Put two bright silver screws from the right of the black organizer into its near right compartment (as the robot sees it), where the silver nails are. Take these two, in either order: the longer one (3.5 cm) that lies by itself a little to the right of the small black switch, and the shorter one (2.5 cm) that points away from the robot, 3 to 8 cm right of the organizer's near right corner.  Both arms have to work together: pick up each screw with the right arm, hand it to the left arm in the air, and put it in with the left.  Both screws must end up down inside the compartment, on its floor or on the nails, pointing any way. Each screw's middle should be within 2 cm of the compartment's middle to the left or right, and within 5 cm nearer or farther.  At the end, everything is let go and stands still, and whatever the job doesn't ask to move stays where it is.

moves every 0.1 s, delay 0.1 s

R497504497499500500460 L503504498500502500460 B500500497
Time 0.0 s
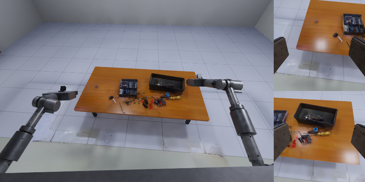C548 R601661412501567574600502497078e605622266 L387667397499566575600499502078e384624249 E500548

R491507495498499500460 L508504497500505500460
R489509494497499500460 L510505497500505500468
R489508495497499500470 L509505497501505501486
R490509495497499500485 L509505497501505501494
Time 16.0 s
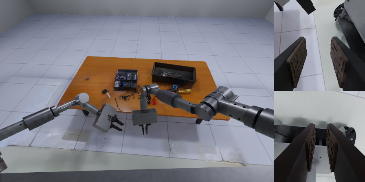C548 R510707341504592461599500510013e555591310 L474692344570570482476500403029e368612288 E500548

B518498500
B519499500
B519499500
B519499500
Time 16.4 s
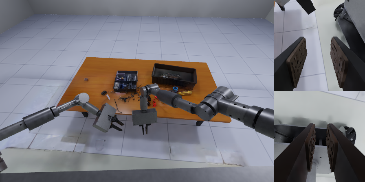C548 R513706343505592461599500512013e558590312 L476690345570570483477500403029e371611288 E500548

B519499500
B518499500
B518499500
B518499500
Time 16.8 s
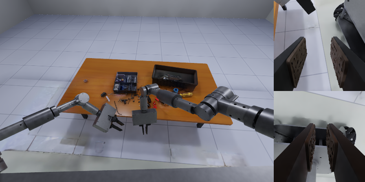C548 R510705347505592461599500512013e556589316 L474690349570570483477500403029e369610292 E500548

B519499500
B519499500
B519499500
B519499500
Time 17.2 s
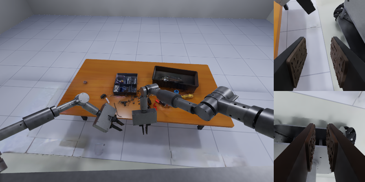C548 R512706342505592461599500513013e558590311 L476691344570570484478500403029e371611286 E500548

B519498500
B518498500
B518498500
B518499500
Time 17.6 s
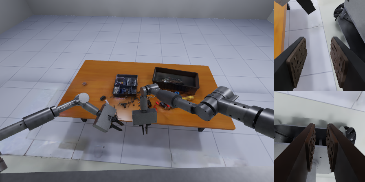C548 R513705341504592461600500509013e558589309 L477690345569570481474500403029e370610291 E500548

B519499500
B519499500
B519499500
B519499500
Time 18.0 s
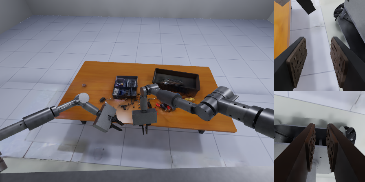C548 R512706345505592461599500512013e558590314 L476691347570570484478500403029e371611289 E500548

B518499500
B518499500
B518499500
B519499500
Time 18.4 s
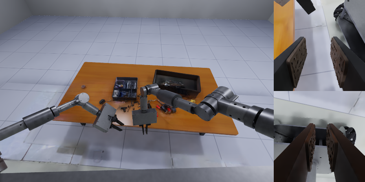C549 R516711341505592461599500513013e562595311 L480696343570570484478500402029e375616285 E500548

B519499500
B519499500
B519498500
B518498500
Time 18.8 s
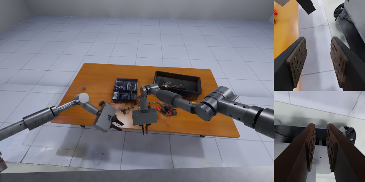C548 R507706341505592461599500512013e553591310 L471691344570570483477500403029e366612287 E500548

B518498500
B518499500
B519499500
B519499500
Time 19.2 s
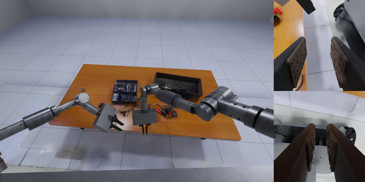C548 R515707344504592461599500511013e561591313 L479692347570570483476500403029e373612291 E500548

B519499500
B519499500
B518499500
B518499500
